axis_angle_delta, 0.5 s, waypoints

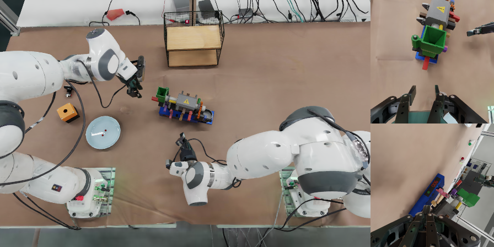R 222 64 85, 90 20 -40, 25 51 82, 0. L 419 273 170, -14 -23 -96, -99 -3 15, 42. Camera -57 34 1055, 33 2 -94, -1 -100 -2

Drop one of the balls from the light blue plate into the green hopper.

right position: 0.0 0.0 0.0; rotation: -0.35 -0.44 -0.83 0.1; gripper: 0.0
left position: -6.0 13.3 -1.6; rotation: 0.47 0.26 0.84 36.1; gripper: 3.2
